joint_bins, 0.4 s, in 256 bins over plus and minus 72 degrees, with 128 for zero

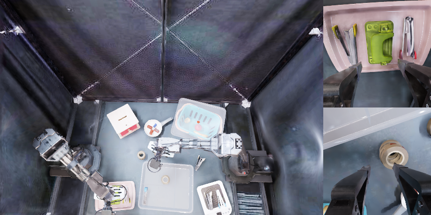R joints -6 25 -6 0 69 -76, 54 -6 70, 0 0 -100, 34 94 0, 35. L joints -40 -5 39 0 55 45, -173 250 69, 1 0 -100, -7 100 0, 61. Camera -222 1 1250, 44 0 -90, 2 -100 1

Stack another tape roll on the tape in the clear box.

128 131 130 128 123 128 147 128 128 128 128 128 128 251
